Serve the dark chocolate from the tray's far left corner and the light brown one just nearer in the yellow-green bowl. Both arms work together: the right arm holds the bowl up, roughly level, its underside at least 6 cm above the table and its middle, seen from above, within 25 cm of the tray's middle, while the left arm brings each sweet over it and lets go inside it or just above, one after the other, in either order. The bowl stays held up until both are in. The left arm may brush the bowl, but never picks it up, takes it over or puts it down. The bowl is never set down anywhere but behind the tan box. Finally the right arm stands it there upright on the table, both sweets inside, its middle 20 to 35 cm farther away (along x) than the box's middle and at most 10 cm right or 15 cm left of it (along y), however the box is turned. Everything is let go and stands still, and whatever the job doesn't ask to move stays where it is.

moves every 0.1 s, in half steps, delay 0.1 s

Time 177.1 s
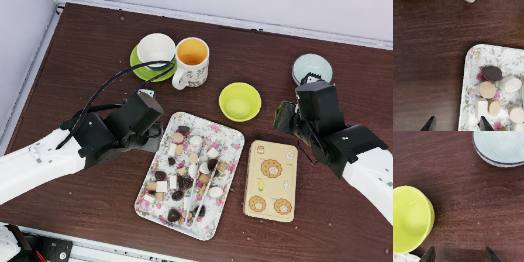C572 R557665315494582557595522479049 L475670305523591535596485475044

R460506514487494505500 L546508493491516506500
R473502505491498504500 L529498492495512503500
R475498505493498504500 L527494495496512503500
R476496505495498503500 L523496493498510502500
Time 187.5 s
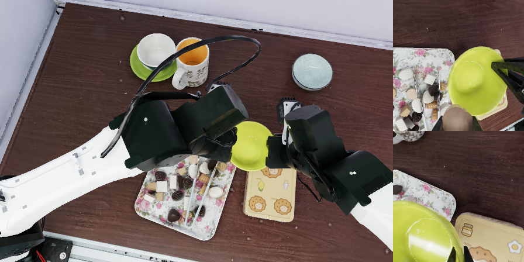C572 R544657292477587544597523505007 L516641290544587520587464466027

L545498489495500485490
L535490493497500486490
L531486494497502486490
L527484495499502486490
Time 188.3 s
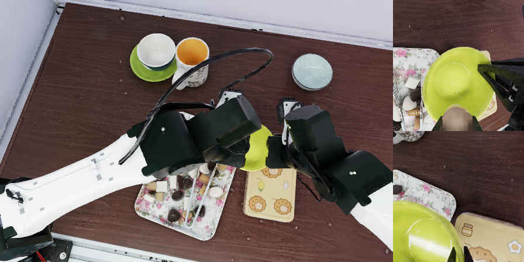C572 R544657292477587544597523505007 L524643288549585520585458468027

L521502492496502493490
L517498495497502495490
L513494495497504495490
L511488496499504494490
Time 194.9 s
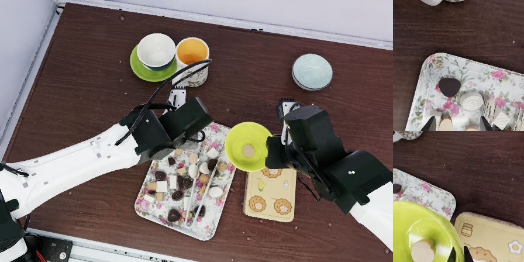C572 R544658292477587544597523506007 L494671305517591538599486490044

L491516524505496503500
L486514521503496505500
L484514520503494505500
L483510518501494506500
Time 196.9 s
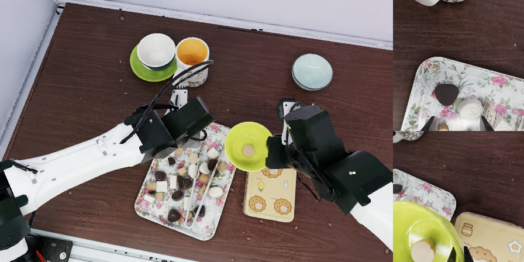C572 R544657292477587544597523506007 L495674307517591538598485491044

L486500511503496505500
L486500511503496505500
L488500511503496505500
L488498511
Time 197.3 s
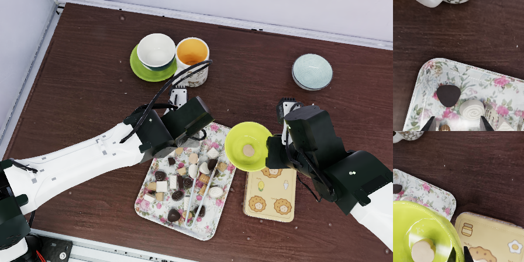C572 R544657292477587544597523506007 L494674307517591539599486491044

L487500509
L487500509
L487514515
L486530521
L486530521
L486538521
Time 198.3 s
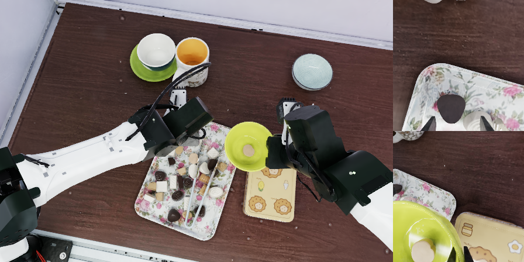C572 R544657292477587544597523506007 L494679310516591539599486493044

L489526515
L489526515
L491526514
L491526514
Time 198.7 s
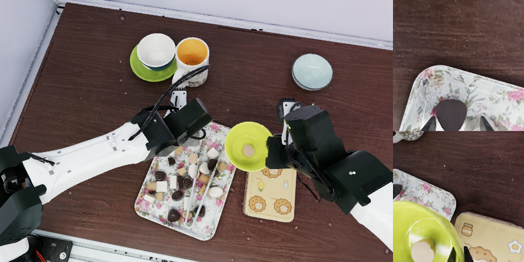C572 R544657292477587544597523506007 L494682310516591539599486493044

L491522514
L490516512
L490512510
L490508510
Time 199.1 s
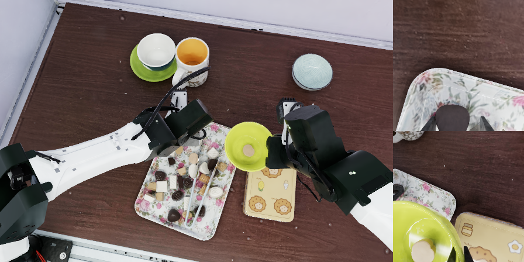C572 R544657292477587544597523506007 L494684311516591539599486493044

L489508508
L487508509
L487508509
L487508509
L487508509
L487508509
L487508509
L487508509
L489508506
L491506504
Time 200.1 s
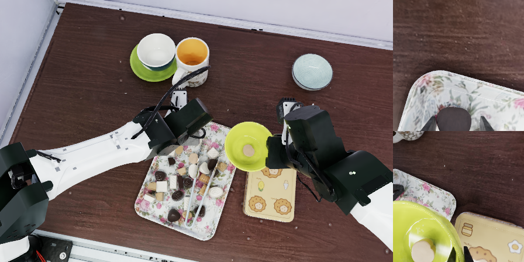C572 R544657292477587544597523506007 L494684311515590540599486493044

L494504501
L496502501
hold
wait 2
L498504500
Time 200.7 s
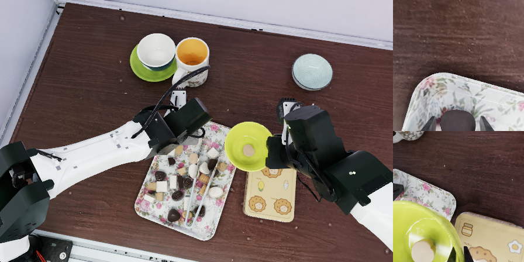C572 R544657292477587544597523506007 L493685312514590540599488492044

L498504500498500500476
L498504500498500500476
L500502498498500500485
L500502498500500500489
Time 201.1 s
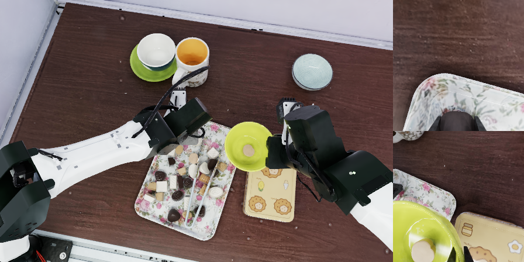C572 R544657292477587544597523506007 L493685312514591540599488492032

L500502498500500500489
L500502498500500500489
L500476498
L500452498
L503416493
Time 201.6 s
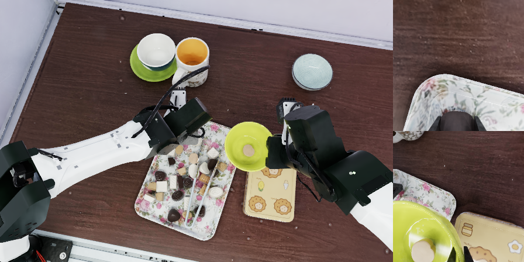C572 R544657292477587544597523506007 L493685312514591540599488493032

L506378491498502498490
L528348476498508488490
L540332455496514480490
L529364453496514482490
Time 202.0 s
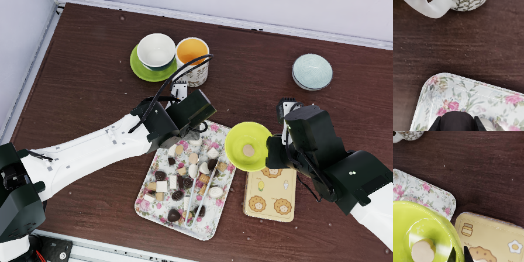C572 R544657292477587544597523506007 L494673313513591539599489492032

L540364435494518479490
L550362423491522475490
L562348412488524472490
L549370429491520473490
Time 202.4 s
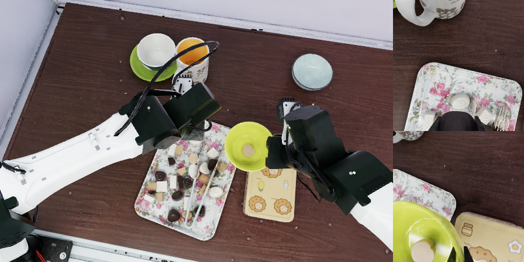C572 R544657292477587544597523506007 L500659306522591536597482486032

L546364424491520473490
L544388424489520476490
L560392421487522474490
L571406418486524472490
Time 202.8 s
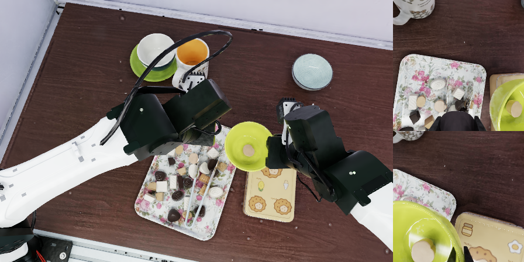C572 R543657292477587544597523506007 L506646300532589533594474479032

L573450426485522476490
L567494438484520483490
L561518449485516487490
L561512459487514484490
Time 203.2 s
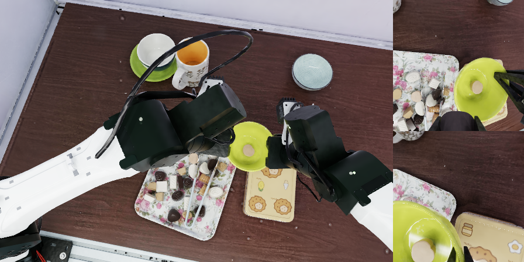C572 R543657292477587544597523506007 L516641292542587526589465472032

L558500464490512482490
L547488468492510481490
L543484471493508483490
L539488472493508485490
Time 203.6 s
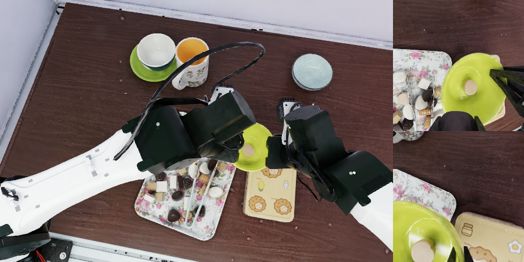C572 R543657292477587544597523506007 L520643291545586523588463470032

L537492472493508485490
L539492472493508485490
L539492472493508485490
L539494470493508487490
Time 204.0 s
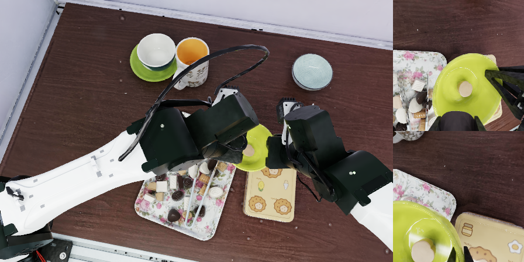C572 R543657292477587544597523506007 L522644290547585522586460469032

L533496471492508489490
L529494472492506489490
L526486475494506489490
L524480477493506487490
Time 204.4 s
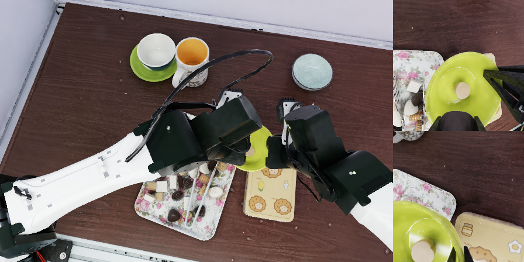C572 R543657292477587544597523506007 L524646290547586521586460468032

L522480477494506489490
L520480476494506489490
L520482476494504489490
L520482476494504489490
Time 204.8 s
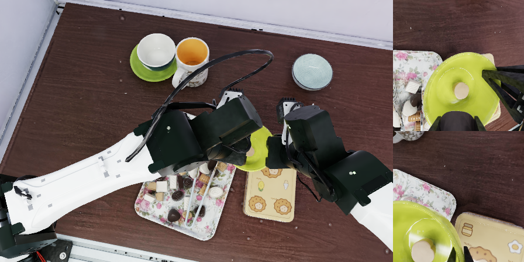C572 R543657292477587544597523506007 L524646289548585521586459468032

L520482476494504489490
L518482476494504491490
L518482476494504491490
L516484478494504491490
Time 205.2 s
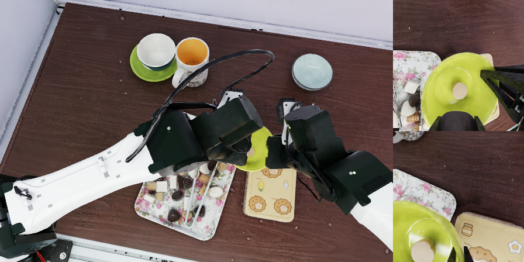C572 R543657292477587544597523506007 L525646289549585520585459468032

L515484483496504491490
L513484485496504493490
L511484485496504493490
L511484484496504493490
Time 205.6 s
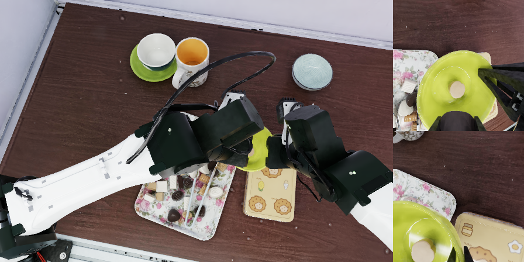C572 R543657292477587544597523506007 L525646288549585520585458468032

L511484484496504493490
L509484486496502493490
L509484486496502493490
L509484484496502493490
L509482484496504493490
L509482484496504493490
L509480484496504493490
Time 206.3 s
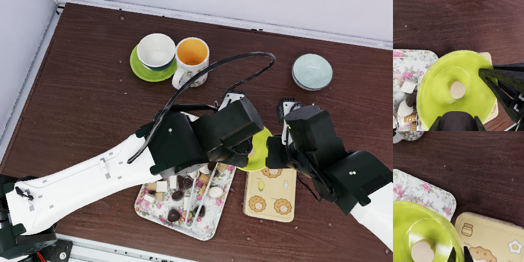C572 R543657292477587544597523506007 L525646288549585520585458468032

L509480486496502493490
L509480486496502493490
L509480486496502493490
L517492495496502493490
L525504503496502493490
L531518514496502493490
L538530525499502494490
L538528529499502494490
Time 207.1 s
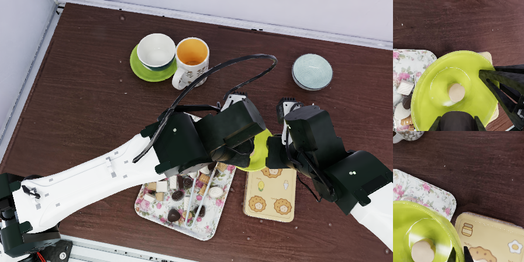C572 R543657292477587544597523506007 L527649289549585518585458468032

L538516529500502492490
L527496523502502489514
L516486517502502491511
L509482513500502492509
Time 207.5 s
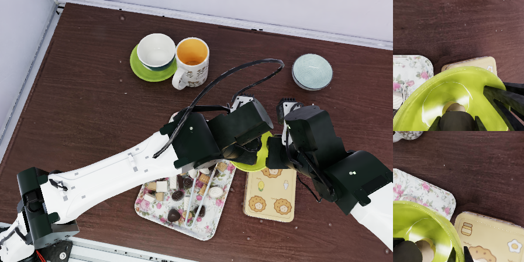C572 R544658292477587544597523506007 L532655291551584517584456468043

L500488510
L500486510
L500488510
L490466500
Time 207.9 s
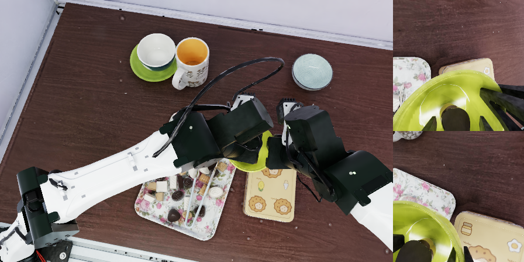C572 R544658292477587544597523506007 L532655291551584517584456468043

L480446490
L465424480
L451402469
L444388464
R504500520500506502493 L424398468505498497500
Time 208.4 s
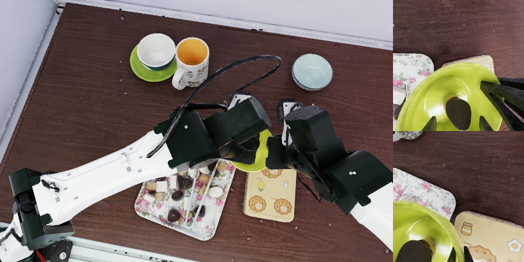C572 R544658292477587543597523506007 L529651290550585517584456468043

R509500537500512502493 L409422471508494500500
R512502551500516500493 L399448473511492504500
R522516567498522498493 L404458487515488503500
R534530577493528495493 L411464495518488500500
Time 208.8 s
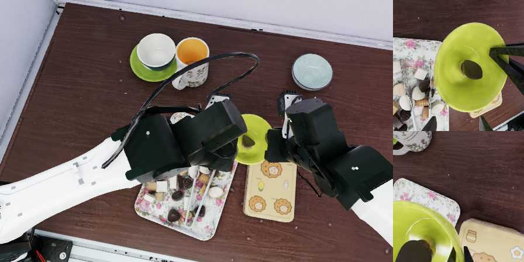C572 R543654298476585547597526503007 L514643285546587520587461469043

R541534584493532495493 L412472499520486498500
R536530560493526495493 L440472504518488496500
R540530557491526494493 L440470506517488495500
R540530559491528494493 L441470510519488494500
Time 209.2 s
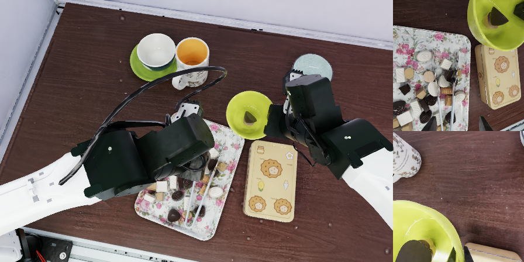C572 R546655310481584550596527491007 L502643284543586527589465471043

R542528577491532494493 L422482505518486498500
R551538580489536494493 L428476506518486498500
R554542577486536493493 L443470511517488495500
R553544573486536493493 L455472511515488495500
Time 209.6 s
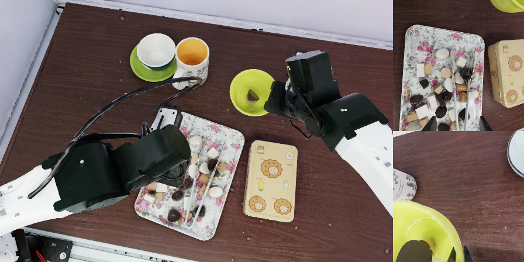C572 R548654322487583553594528480007 L492644282539586532591469472043

R550560566486536493493 L470480512511492496500
R548578558486534493493 L482480510509494496500
R544584538484528491493 L490478512507494495500
R538600519486520491493 L494478509507496495500
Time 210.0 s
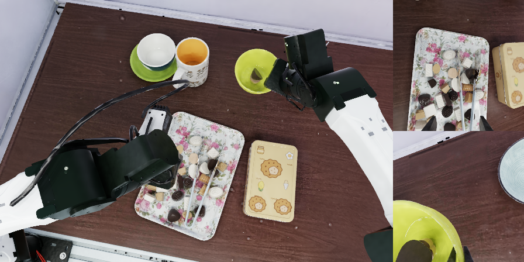C572 R552658335494584554590528466007 L488644282539585535591470473043

R534608506488514492493 L493478507507496495500
R528594498491510494493 L493478507507496495500
R524594499493508493493 L491480508505496497500
R521592504497506495493 L491478508505496497500
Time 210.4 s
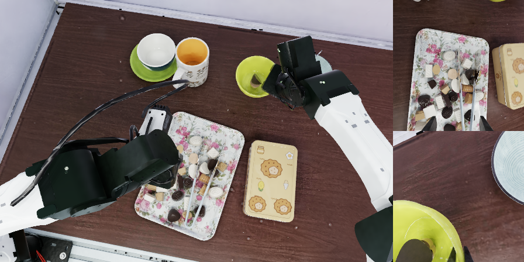C572 R554669336498586551588526461007 L488644283539585536591470473043

R523592504497506495493 L491478508505496497500
R522592500495506493493 L493478505505496495500
R523580502495506495493 L491478508505496495500
R523574502495506495493 L491478508505496495500
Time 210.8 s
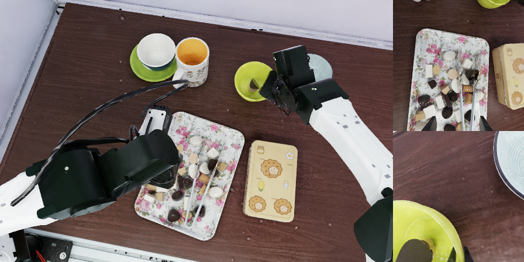C572 R554676337498586552588526461007 L488644283539585536591470473043

R522566498495506493493 L491478506505496497500
R524560495493506493493 L493478505505496497500
R523552493493504493533 L493478505505496495500
R525550491493504493533 L491478508505496495500
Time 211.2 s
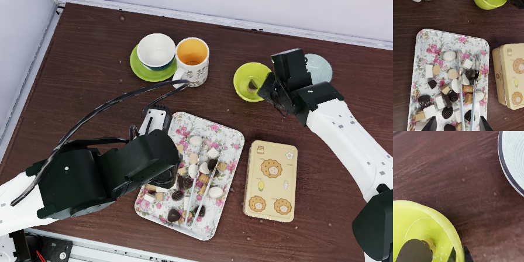C572 R554678338497585553588527461010 L488644283539585536591470473043

R524550489490504492527 L491478508505496495500
R526552487488504492500 L491478506505496495500
R526550487488504492500 L493478505505496495500
R526550487488504492500 L493478505505496495500
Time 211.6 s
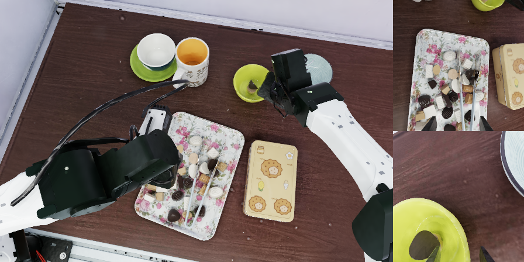C572 R553678338497584554588528461039 L488644283539585536591470473043

R529530480488504492500 L493478505505496495500
R532512475488504492500 L491478506505496495500
R534484467488504492500 L491478506505496495500
R538456458488504492500 L493480505505496497500
R537450460490504492500 L495486505
R540430453495504493500 L495488505
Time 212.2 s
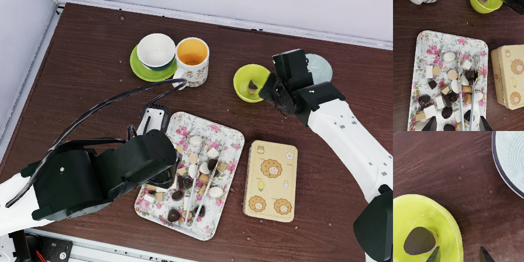C572 R555677336498586551588526460039 L488642283539584537591469473043

R542428447495504495500 L495488507
R544442442493504493500 L495488505
R545456438490504492500 L495488505
R543474440488502492500 L495488505
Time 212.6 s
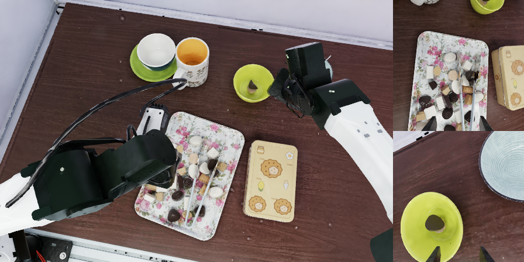C572 R557662332497584555587529461039 L488642283539584537591470473043

R539490441486502491500 L495488505
R538496446486502493500 L495488505
R535498452488502492500 L495488505
R531504461488502492500 L496490503
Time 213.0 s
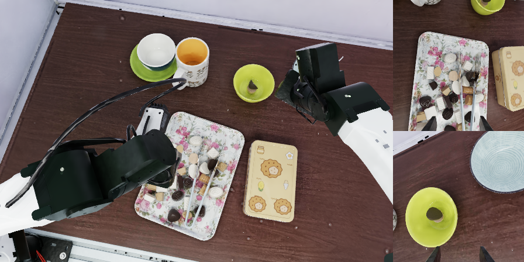C572 R559658327498584554587528460039 L488642283539584538592470474043

R529504464488502492500 L498490500
R530506466488502492500 L500494500
R529504464488502492500 L498496500
R531500463491502494500 L498494500
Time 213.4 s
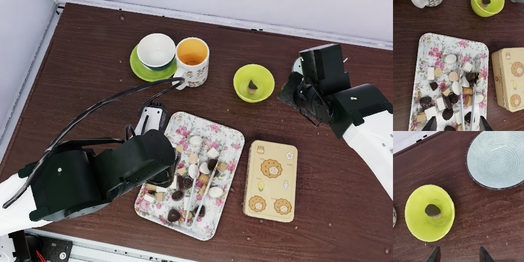C572 R560656325498585553587527459039 L488642283539584539592469474043

R531498463491502494500 L500496500
R530504466491502494500 L500494500
R527510470491500494500 L500494500
R523516473488500492500 L498496500
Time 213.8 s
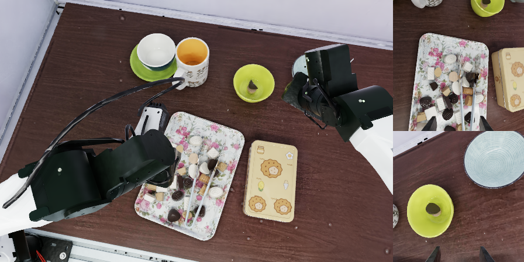C572 R561653324498584554587528459039 L488642283539584539592469474043

R522518475488500492500 L498494500
R522518477491500494500 L498494500
R520516480491500494500 L500494500
R520516480491500494500 L500496500
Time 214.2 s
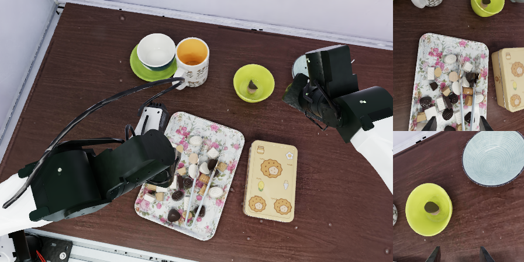C572 R561654323499585553587527459039 L488642283539584539592469474043

R520516480491500494500 L500496500
R520514480491500494500 L500494500
R520514480491500494500 L500496500
R519514482493500493500 L500494500
R517512482493500493500 L500494500
R515512483493500493500 L500494500
R515510485495500495500 L500494500
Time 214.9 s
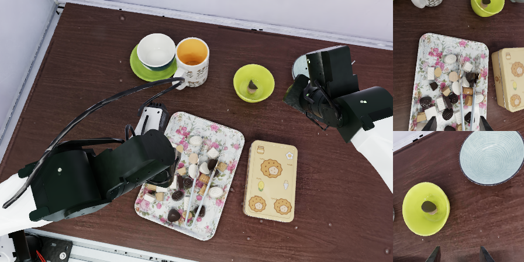C572 R562655322499586552587526458039 L488642283539584539592469474043

R515510485495500495500 L500494500
R515510485495500495500 L500496500
R514506487495500495500 L500496500
R514506487495500495500 L500496500
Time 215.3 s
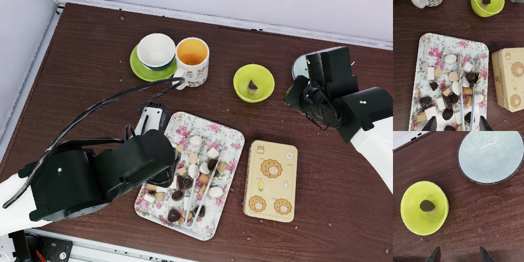C572 R562655322499586551587526458039 L488642283539584539592469474043

R512504489497500495500 L500496500
R512504489497500495500 L498496500
R512504489497500495500 L498496500
R512504489497500495500
R513504491497500495500
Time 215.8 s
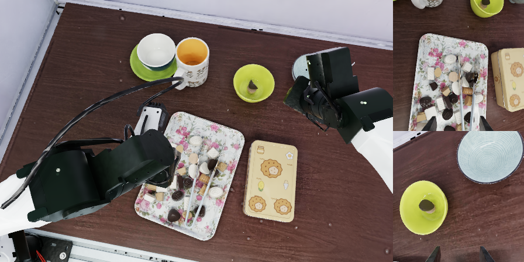C572 R562655321499586551587525458039 L487641283539583539591469474043

R511504492
R511504494
R511504494
R509504494
R509504494
R509504494
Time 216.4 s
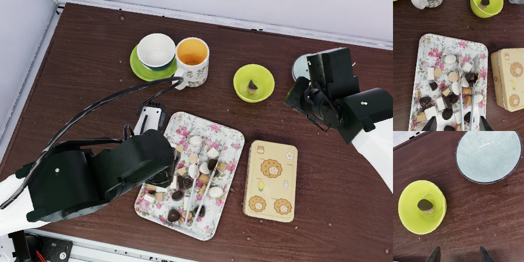C572 R563655321500586551587525458039 L487641283539583539591469474043

R507504495
R507504495
R505504495
R505502495
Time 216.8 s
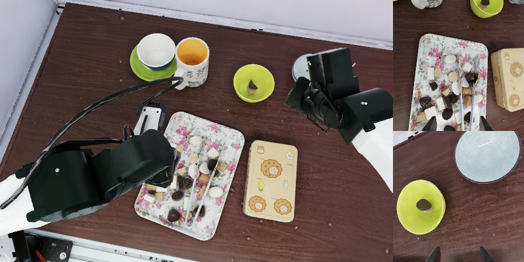C572 R563656321500586550588524458039 L487641283539583539591469474043

R505502497
R505502497
R505502497
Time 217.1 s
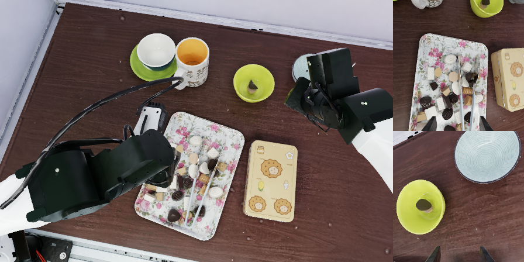C572 R563656321500586550588524458039 L487641283539583539591469474043

done
